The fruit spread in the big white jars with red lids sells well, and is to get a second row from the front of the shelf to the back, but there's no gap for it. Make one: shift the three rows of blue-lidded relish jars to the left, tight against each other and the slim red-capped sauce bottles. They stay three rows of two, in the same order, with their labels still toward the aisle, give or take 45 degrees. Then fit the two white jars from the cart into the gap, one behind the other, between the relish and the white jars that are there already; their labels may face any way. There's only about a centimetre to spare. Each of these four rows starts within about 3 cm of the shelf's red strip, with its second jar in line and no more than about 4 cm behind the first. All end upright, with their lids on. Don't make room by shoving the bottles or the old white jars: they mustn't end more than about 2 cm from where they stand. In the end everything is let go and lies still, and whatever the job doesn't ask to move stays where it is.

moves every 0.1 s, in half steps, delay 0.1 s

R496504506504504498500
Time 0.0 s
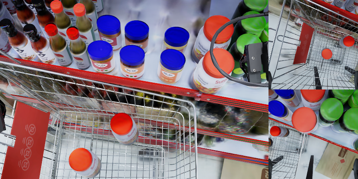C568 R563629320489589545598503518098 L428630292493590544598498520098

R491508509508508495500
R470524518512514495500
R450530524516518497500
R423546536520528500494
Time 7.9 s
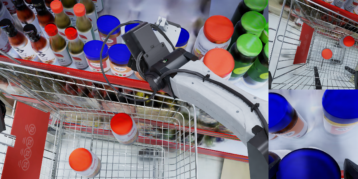C568 R513675347502579562595517476075 L428630292493590544598498520098

R578434526499498468509
R586458533497498466505
R560488529496496474500
R534512529497494482500
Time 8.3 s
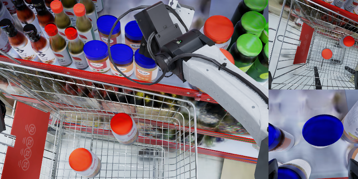C568 R523667353512578562596506474084 L428630292493590544598498520098

R512524523497494488500
R502520520498494494500
R501506516502494498500
R499498514
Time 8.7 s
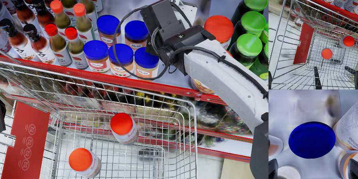C568 R527671355516579560597500475084 L428630292493590544598498520098

R497496510
R496500504
R496500502
R496502500
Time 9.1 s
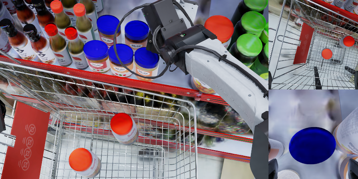C568 R527670357516578561597500475084 L428630292493590544598498520098

R496502500
R496502500
R496502500
R496502500
R496502500
R496502500
R496502500
R496502500
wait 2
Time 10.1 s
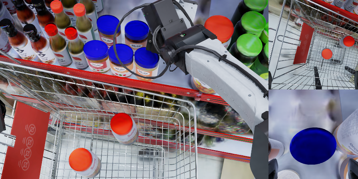C568 R527670357515577561597500476084 L428630292493590544598498520098

hold
hold
hold
hold
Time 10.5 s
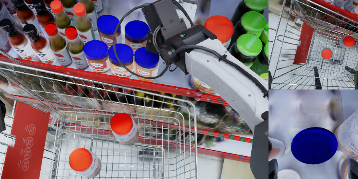C568 R527670357514578561597500477084 L428630292493590544598498520098

R503512510
R504522522
R507534535
R507538543502500502500
R501524538
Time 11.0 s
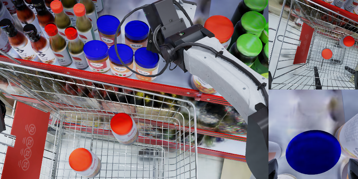C568 R528675360515579560597499477084 L428630292493590544598498520098

R497508532506498504500
R494494524506498504500
R494490520506498504500
R495488516506498504469
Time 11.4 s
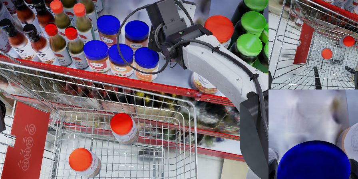C568 R528679363514579560597500477084 L428630292493590544598498520098

R495488512504498502469
R495488510504500502483
R495488510504500502489
R495488510504500502489
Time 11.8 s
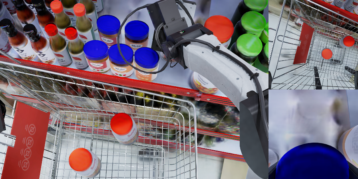C568 R528679364514579560597500478066 L428630292493590544598498520098

R495488510504500502489
R491478507507500513490
R488466505510502523490
R475452508517500539490
R465438511522500554490
R424438518522496556490
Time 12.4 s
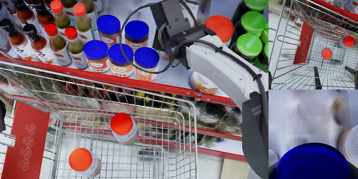C568 R529679364510579561597505477066 L428630292493590544598498520098

R386440525520492550490
R380444524517494535490
R388448525516498525490
R420450526515502519490
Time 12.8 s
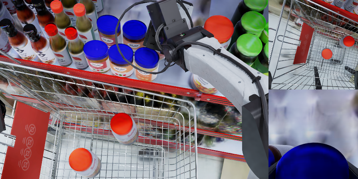C568 R519678364497578562596520479066 L428630292493590544598498520098

R440448521515504517490
R454448518515504515490
R454448518517502517490
R481466513509502507490
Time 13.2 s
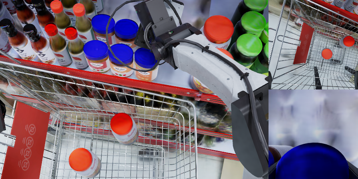C568 R515679365499579562595520477066 L428630292493590544598498520098

R508486505504504498490
R508486505504504498514
R504486504504502500508
R502486504
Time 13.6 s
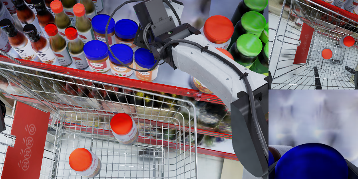C568 R515679365499578562595520477072 L428630292493590544598498520098

R500486502
R500486502
R500486502
R500486502
R500476500
R500466496
R499446486
R498426476
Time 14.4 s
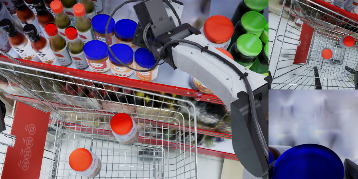C568 R515678365499579562595520477074 L428630292493590544598498520098

R488418449
R476416424506504502500
R465424391510504499500
R463446365509506493500
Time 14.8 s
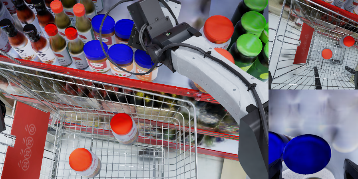C568 R511670358497578563596520479074 L428630292493590544598498520098

R469472357516506479512
R475482364526508470512
R493488389533512467514
R503482414537514469508
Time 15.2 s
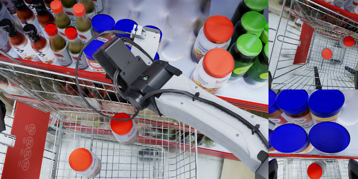C568 R500667335501573568598512486087 L428630292493590544598498520098

R516474445534516475508
R521472462530516480500
R526474478523514486500
R524482482517512487500
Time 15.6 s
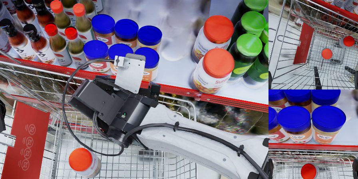C568 R497666325510563577599503485096 L428630292493590544598498520098

R523488488513508489500
R521490490509506491500
R519494491507506493500
R519494493506506494500
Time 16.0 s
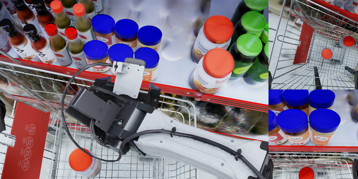C568 R498665324513559580599501483096 L428630292493590544598498520098

R517494493504504494500
R517494493504504494500
R515494493504504494500
R515494493504504494500
R515494493504504494500
R515494493504504494500
R515494493504504494500
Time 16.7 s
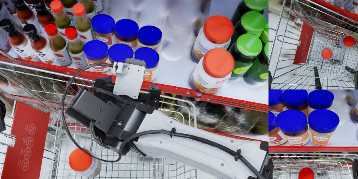C568 R498665324513558580598501483096 L428630292493590544598498520098

R514496495502502494500
R514496495502502494500
R512496495
R512496497
R510496497
R510494497
R510494497
R510496497
R510496497
R510494497
R510496497
R510496497
R510496497
R510494497
R510496497
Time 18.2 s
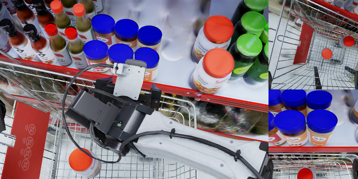C568 R499665323514558580598500482096 L428630292493590544598498520098

R510496497
R508496497
R508496497
R508494497
R506494496
R497494490498502498500
R485494485496504498500
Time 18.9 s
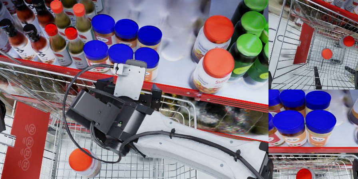C568 R499665323515558580598499482096 L428630292493590544598498520098

R472498476494506500500
R464504473492510501500
R468542469492512499500
R474574470494512496500
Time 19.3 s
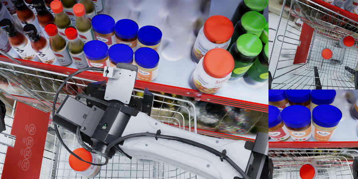C568 R494665320516560579598499480096 L428630292493590544598498520098

R480620470497512492500
R478642474499512492500
R480656478503512492500
R479660482506512494500
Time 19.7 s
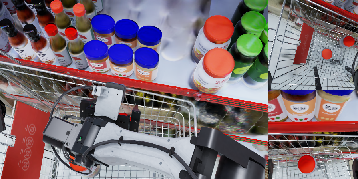C568 R489684315523561575597493477096 L428630292493590544598498520098

R477658484508512497500
R475654484510510497500
R469648487512510499500
R465642489512508501500
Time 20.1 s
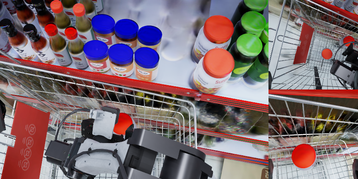C568 R487713311530559575595486473096 L428630292493590544598498520098

R476628502512508501500
R491618511510508499500
R506584525508506501500
R513558533506504500500
